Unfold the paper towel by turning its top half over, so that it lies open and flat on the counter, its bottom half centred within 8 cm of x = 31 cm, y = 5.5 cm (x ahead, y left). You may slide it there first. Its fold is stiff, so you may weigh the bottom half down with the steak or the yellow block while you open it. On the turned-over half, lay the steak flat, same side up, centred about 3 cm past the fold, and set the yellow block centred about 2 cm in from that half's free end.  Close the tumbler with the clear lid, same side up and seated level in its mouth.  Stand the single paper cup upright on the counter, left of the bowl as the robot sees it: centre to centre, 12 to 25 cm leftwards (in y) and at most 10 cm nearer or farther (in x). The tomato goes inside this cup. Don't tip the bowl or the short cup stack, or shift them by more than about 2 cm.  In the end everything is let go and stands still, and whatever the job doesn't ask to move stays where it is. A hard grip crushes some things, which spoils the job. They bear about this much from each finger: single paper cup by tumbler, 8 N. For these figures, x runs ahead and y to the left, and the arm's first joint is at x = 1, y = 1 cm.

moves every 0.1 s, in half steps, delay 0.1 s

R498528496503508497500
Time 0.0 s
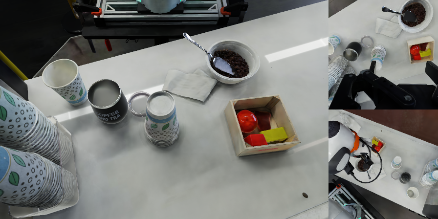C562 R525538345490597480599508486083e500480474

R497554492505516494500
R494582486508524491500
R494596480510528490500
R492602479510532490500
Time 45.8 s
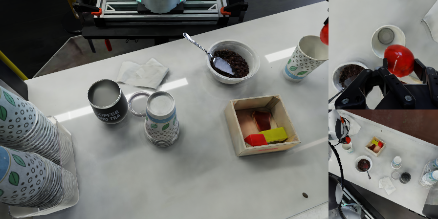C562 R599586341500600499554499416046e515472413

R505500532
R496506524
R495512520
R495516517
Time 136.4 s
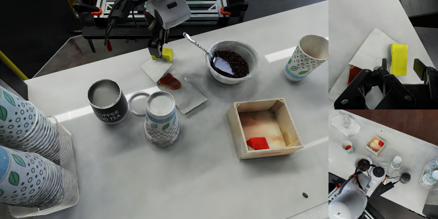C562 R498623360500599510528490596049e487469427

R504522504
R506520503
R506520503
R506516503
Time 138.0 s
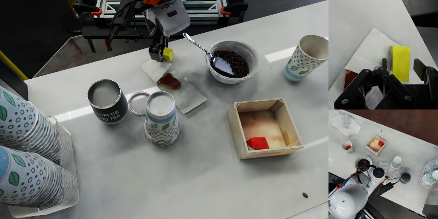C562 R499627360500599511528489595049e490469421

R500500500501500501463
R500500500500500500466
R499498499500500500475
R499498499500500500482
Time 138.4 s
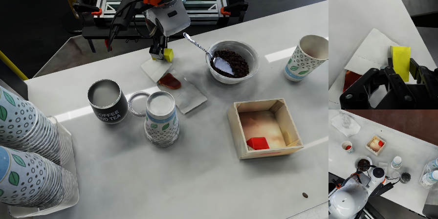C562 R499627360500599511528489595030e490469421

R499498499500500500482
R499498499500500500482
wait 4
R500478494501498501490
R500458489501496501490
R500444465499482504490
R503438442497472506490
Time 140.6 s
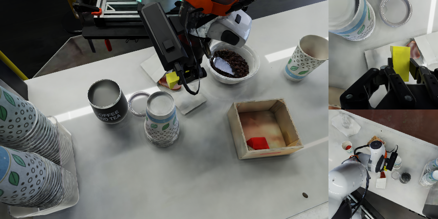C562 R511611326482598500461493592030e500471413

R530498465502470513490
R529498467502472513490
R526498472502476510490
R516510480500482508490
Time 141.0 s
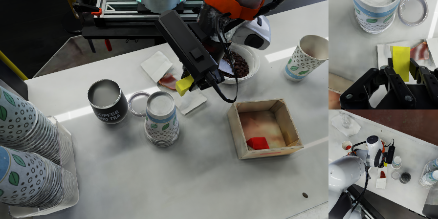C562 R517611320478597496448492585030e504472410

R508518488502488507490
R501522493500492506490
R503524494500494506490
R504524493
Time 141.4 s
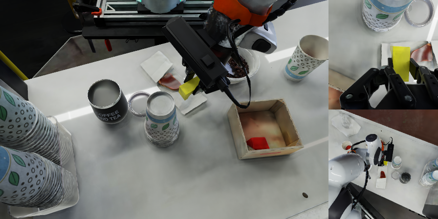C562 R518612319476597496444489582030e506472407

R505524491
R505522491
R505518491
R505512491
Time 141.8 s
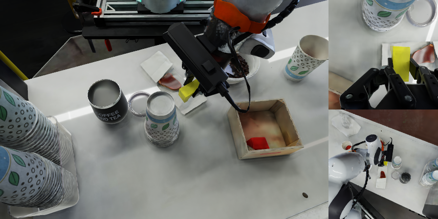C562 R518615319475597497444488582030e508473405

R505508494
R505506494
R505504494
R504504496
R504504496
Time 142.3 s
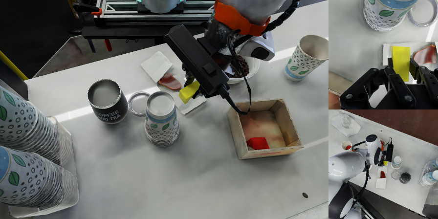C562 R518616318475597496443489581030e509474404

R501504499
hold
hold
hold
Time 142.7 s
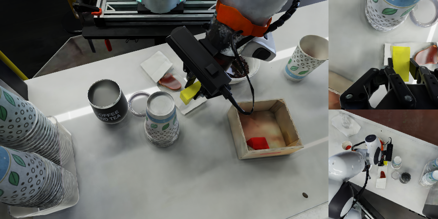C562 R519616318475597495442489581030e509474404

hold
hold
R501512501500498500490
R503524503
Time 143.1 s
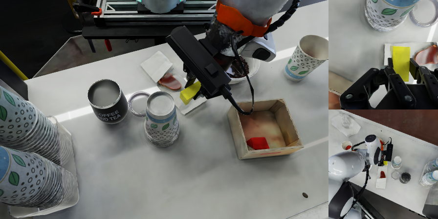C562 R519616318474597495443489581030e509474404

R503528506
R500530506500498500490
R500528506
R499524504
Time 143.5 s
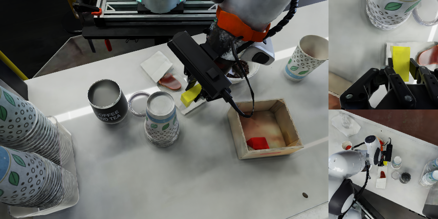C562 R519620318474597495442489581030e511475402

R497522506
R497518506
R497518506
R497518506
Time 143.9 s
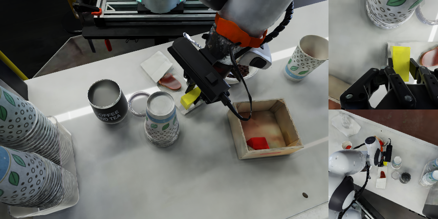C562 R519623318474596494442489580030e512476400

R497516506
R497510506
R499506504
R499502504
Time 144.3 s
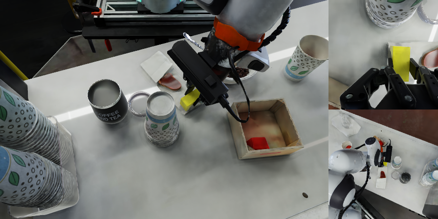C562 R519625318474596494442489580030e513477399

R499500504
R499500504
R499500504
R499500504
R499500504
R500500506
R500500506
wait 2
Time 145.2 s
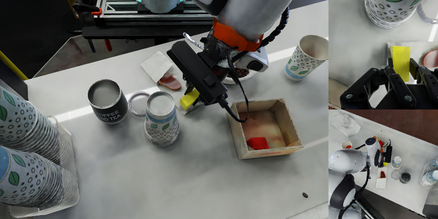C562 R519625319474597495442489580030e513477399

hold
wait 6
R500498500500500500514
R500498500500500500514
R500498500500500500514
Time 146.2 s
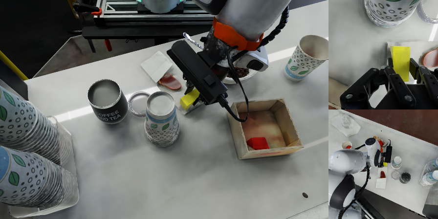C562 R519625319475597494442489580033e513477399

R500500500500500500507
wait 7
R500484500
R500466500
R499442507
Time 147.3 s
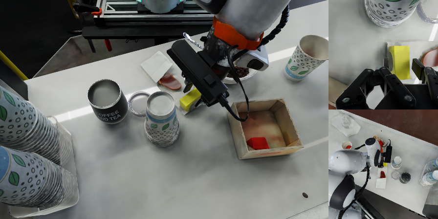C562 R520624318475597494442490581044e512476400

R496424516
R480436536497516497500
R462456555493530493500
R444482568490540490500
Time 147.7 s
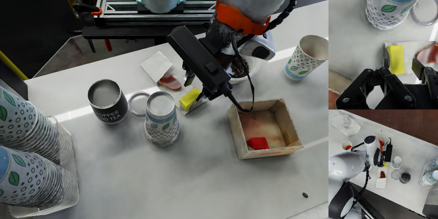C562 R518616320476597493446493584044e507473406

R433498574487546490500
R431504564486548489540
R431506556484548488540
R429506540483548486537
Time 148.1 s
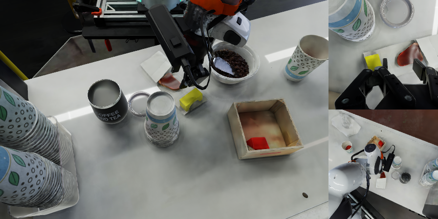C562 R509616329477597493464498593051e500471412

R425504531483548486528
R420506521483548486519
R420506515484548488510
R429504494484550488500
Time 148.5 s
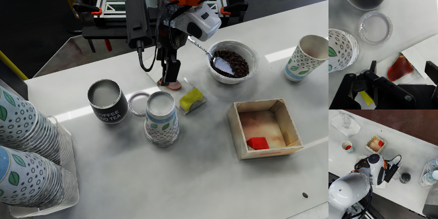C562 R497618333481598490488508599083e494470416

R440504473483550489500
R456504456486542492500
R467510447489534495500
R474516446493528496500
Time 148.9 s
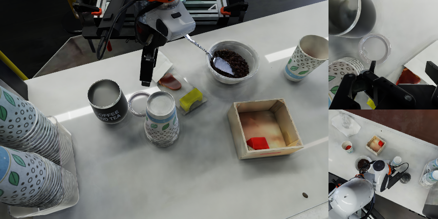C562 R489617331485598485513517598083e493470416

R479518447494522497500
R479522453497516500500
R480524460499510501500
R482526464500506503500
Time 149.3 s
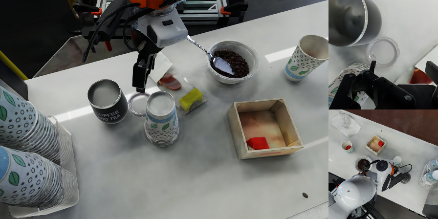C562 R487619326486598484522519596083e494471412

R485526466
R486524468
R488524466
R488520469
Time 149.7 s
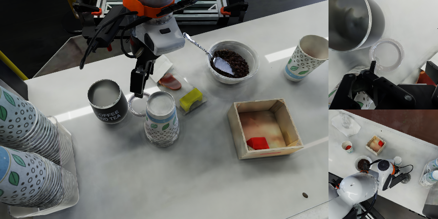C562 R487621325485598484524519595083e496472408

R488516475
R488512478
R488510481
R490508482
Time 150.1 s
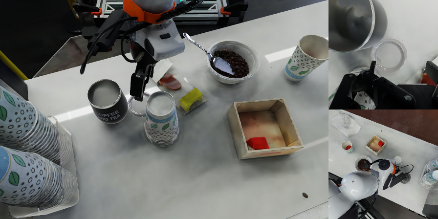C562 R486622323485598484524519595083e497473406

R490508482
R491508483
R494506489
R497504494
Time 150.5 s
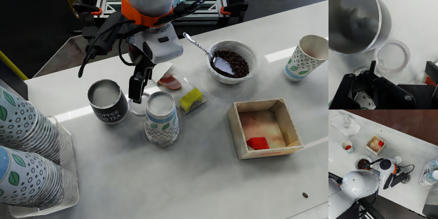C562 R485623321484598485523519595083e498473404

hold
hold
hold
hold
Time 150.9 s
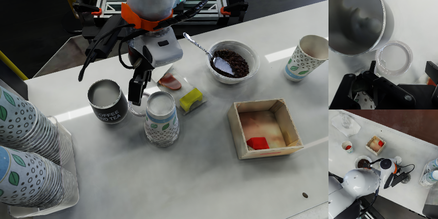C562 R485623321484597485523519596083e499474403

hold
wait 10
R502502504
R500502503
R500500503
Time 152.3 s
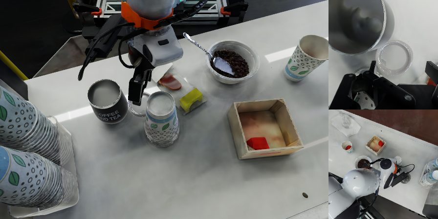C562 R485623321484597484523519595083e498473403

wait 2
R498516493
R494532486
R495540485
R494548483
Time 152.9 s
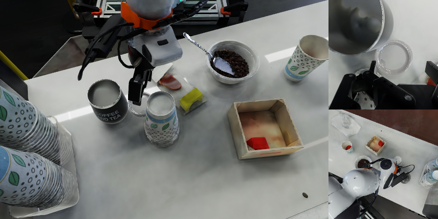C562 R485624321485598485524519595083e499474402

R494548480
R494548478
R492540473
R492534471501500501500
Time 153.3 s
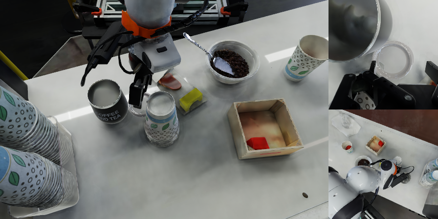C562 R485629321485598485524518595083e500476397

R492526468
R492520465503498503500
R493518469507498501500
R494520475511498500500
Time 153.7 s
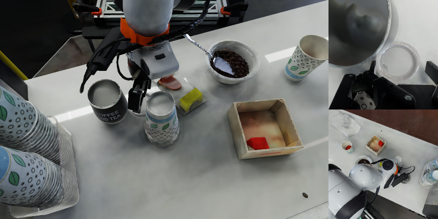C562 R484630319486598485524518595083e500477395

R494522480517498499500
R494522483517498499500
R497522486517500499500
R500522486517500499500
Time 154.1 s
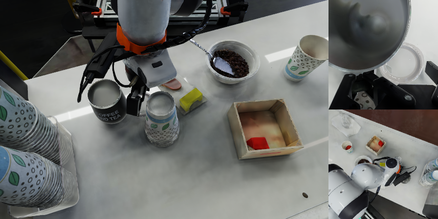C562 R484631317487599491524512596083e499478393

R500524489520498499500
R500524489520498499500
R498522487514498500500
R498520487508500500500
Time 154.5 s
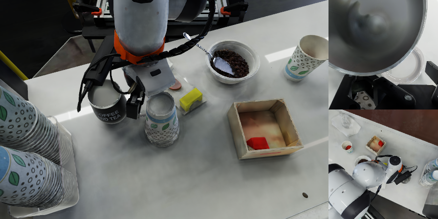C562 R484632317488599499524504597083e498479392

R500520489507500501500
R501520493507500501500
R503518491
R503516491
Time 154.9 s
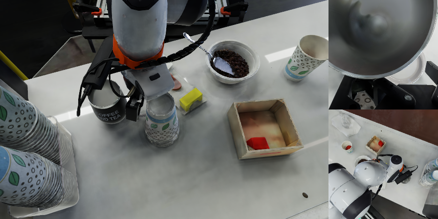C562 R484633317488599501524502597083e498480390

R500512492
R498508496
hold
hold
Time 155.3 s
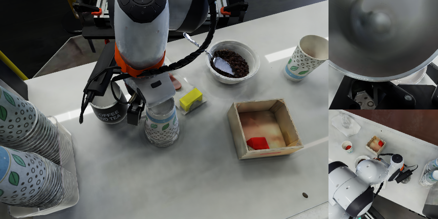C562 R484634316488599502524501597083e499481388

R500496503
R500496503
R500496503
R500496503
R500496503
R501496501
R501496501
R501496501
R501496501
R501496501
R501496501
R500496503
R502498504
hold
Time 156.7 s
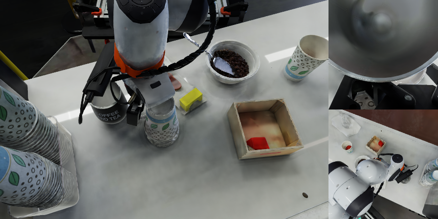C562 R484634315488599502524501597083e499481388

R502500504
R502500504
hold
hold
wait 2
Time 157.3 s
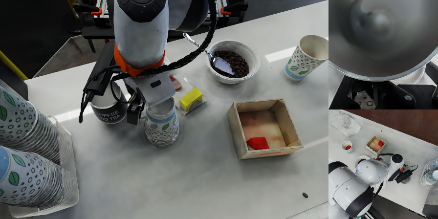C562 R484634316488599502524501597083e499481388

hold
hold
R499500499499500499475
R499500499499500499475
R499500499499500499478
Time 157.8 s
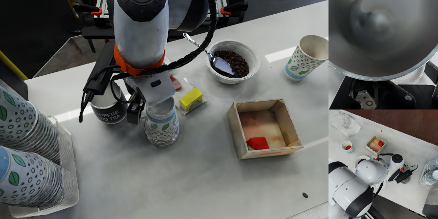C562 R484634316488599502524501597079e499481388

R499498501500500500481
R499500501500500500481
R499500501500500500481
R499498499
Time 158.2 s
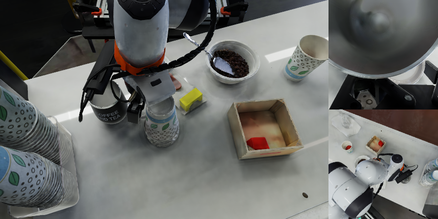C562 R484633316488599502524501597077e498480389

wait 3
R503496508
R508492518
R511486527
R515482531
R518468533
R520458538
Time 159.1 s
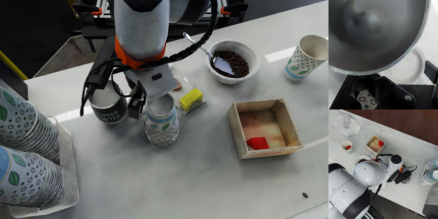C562 R485632319489599502524501597077e498478393

R521440539
R518426539
R514400529
R508378521
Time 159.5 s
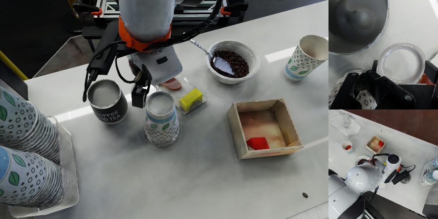C562 R488623324489599502523500597077e497474403

R500360511
R495348506
R481348493
R467350483
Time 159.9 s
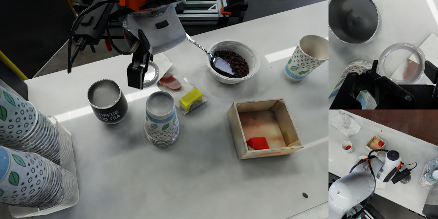C562 R488605325490599502524500597077e495469418

R444364463
R422376451
R409430445
R406480439
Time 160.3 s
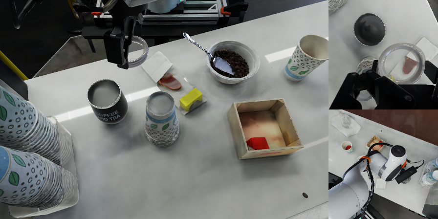C562 R481584322490599501525502597077e492468429

R416516443
R432550447504500504490
R448562448
R460566449
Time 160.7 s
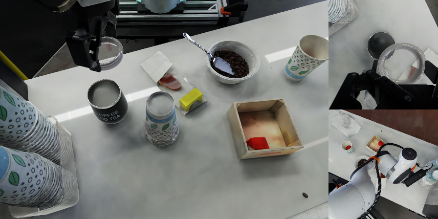C562 R470584318489599501525501597077e492468425

R467560453
R473546458
R478538462
R483532465
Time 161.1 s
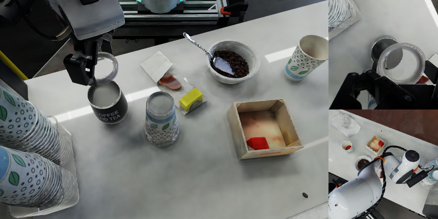C562 R467591316489599503524500597077e492469418

R486530468
R488530472
R488530472
R488530472
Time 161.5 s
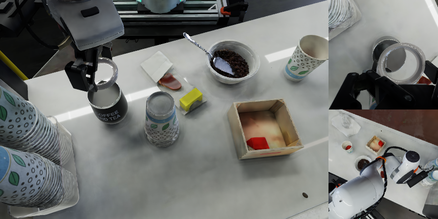C562 R466595315489599503524500597077e492470415

R488530475
R489524476
R489518476
R491514478
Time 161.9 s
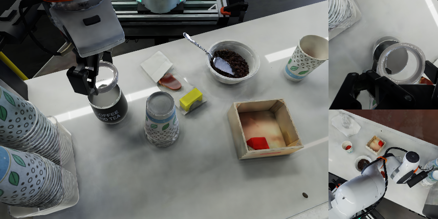C562 R466597314489599503524500597077e492470413

R491512478
R491512478
R491512478
R491510480
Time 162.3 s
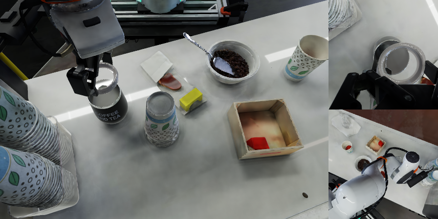C562 R466597314489599502524501597077e492471412

R492508485
R497504489
R500500494
hold
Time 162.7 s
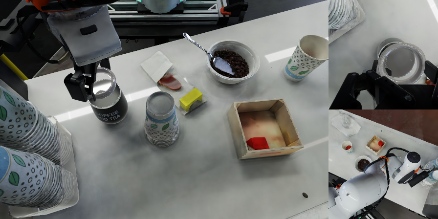C562 R464599312488599502525501597077e492471410

R503498500
R503498503
R503498503
R503498503
R503498503
R502498504
R502498504
R502498504
R502498504
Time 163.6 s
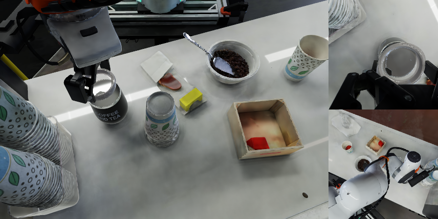C562 R465599311488599501524502597077e493471409

R502498504
R502498504
R502498504
R502498504
R502498504
R502506504
R502514504
R503516503
R501520501
R501522499
R501524496
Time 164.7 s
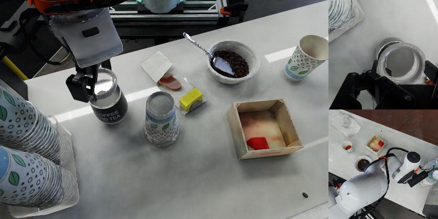C562 R465600313489599502525501597077e493471409

R501528493
R500530492
R500532489
R498526490
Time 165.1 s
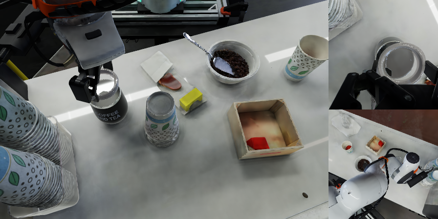C562 R466602313489599502525501597077e493472409

R498522490
R498516490
R498514490
R498514490
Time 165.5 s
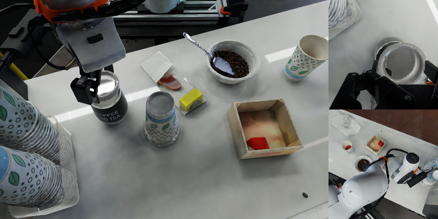C562 R465603313489599502525500597077e493472408

R498514490
R498512490
R498510493
R498504496
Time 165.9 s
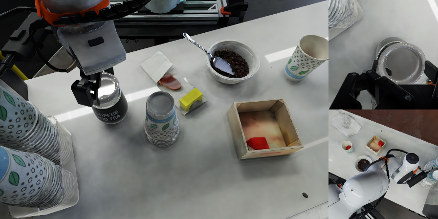C562 R465604312488599502524501597077e493472407

hold
R500498497
R500496497
R500496497
R500496497
hold
